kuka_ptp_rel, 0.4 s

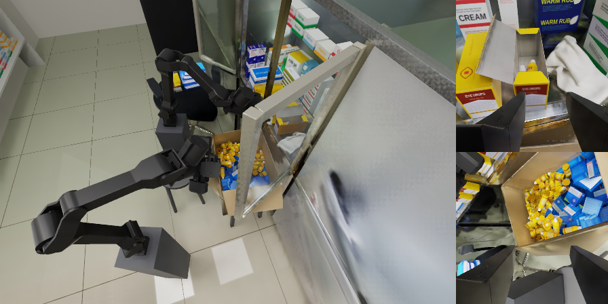R joints 38 73 60 -33 -14 56, 255 -51 201, 38 60 -70, -7 -74 -67, 43. L joints -15 102 57 14 -21 -11, 487 240 130, 87 15 -47, 16 -99 -1, 32. Camera 333 -430 824, -2 56 -83, 100 4 0

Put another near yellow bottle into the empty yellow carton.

L: PTP_REL {A1 -0.39, A2 -1.31, A3 -0.60, A4 -1.25, A5 -0.03, A6 -0.34}
L: GRIP(32.9)
